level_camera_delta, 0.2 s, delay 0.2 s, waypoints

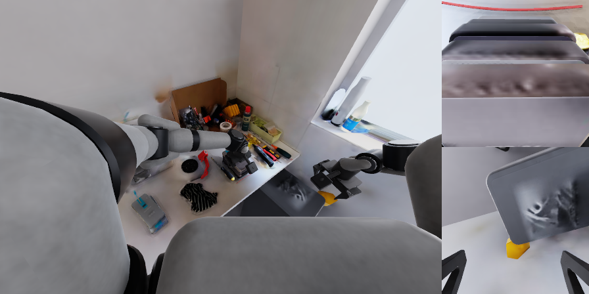R 399 482 264, 0 100 0, -34 0 94, 89. L 75 568 446, -12 98 16, -82 0 -57, 67. Base. Camera 620, 0 71 70, 100 0 0

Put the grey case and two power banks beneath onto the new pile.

R500500501500500500500 L505480485501500500482 B500500500
